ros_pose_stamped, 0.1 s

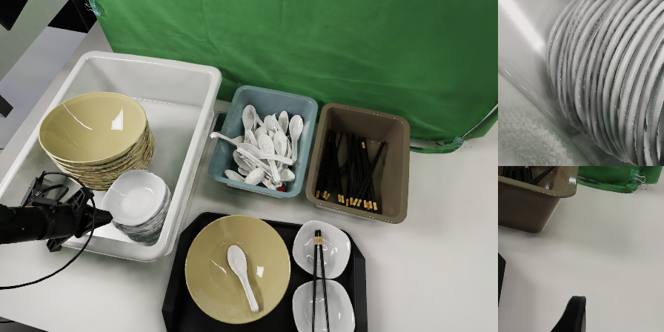R 187 -313 179, 96 -7 -27, 0 -96 28, 88. L 279 340 159, 47 -36 -80, 67 -45 59, 3. Camera 143 -7 774, 46 13 -88, 25 -97 -1
right_pose: {position: {x: 0.1874, y: -0.3134, z: 0.1785}, orientation: {x: 0.792, y: 0.085, z: 0.594, w: 0.110}}
right_gripper: {position: 0.0885}
left_pose: {position: {x: 0.2788, y: 0.3397, z: 0.1591}, orientation: {x: 0.840, y: 0.443, z: 0.132, w: 0.284}}
left_gripper: {position: 0.0026}

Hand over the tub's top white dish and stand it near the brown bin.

right_pose: {position: {x: 0.2021, y: -0.3142, z: 0.2164}, orientation: {x: 0.816, y: -0.021, z: 0.577, w: 0.031}}
right_gripper: {position: 0.0634}
left_pose: {position: {x: 0.2639, y: 0.3161, z: 0.1956}, orientation: {x: 0.802, y: 0.495, z: 0.166, w: 0.290}}
left_gripper: {position: 0.0000}
